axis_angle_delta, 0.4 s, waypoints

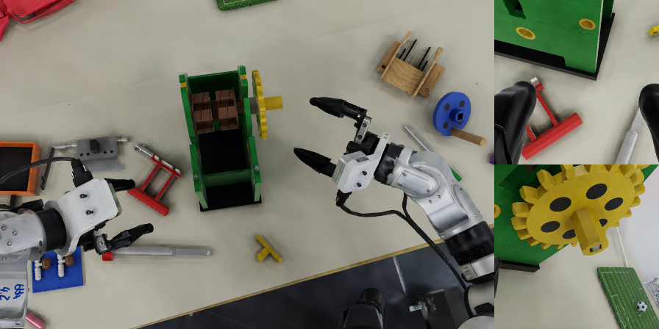R 352 -118 130, 67 73 -13, 55 -37 75, 80. L 300 141 166, 14 -76 -63, -99 -14 -6, 50. Camera 149 32 835, 24 -7 -97, -27 -96 0

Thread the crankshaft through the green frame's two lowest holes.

right position: -4.6 -0.9 1.9; rotation: 0.90 0.38 -0.21 28.4; gripper: 8.2
left position: -3.8 0.5 -4.0; rotation: 0.83 0.06 -0.56 27.0; gripper: 5.0
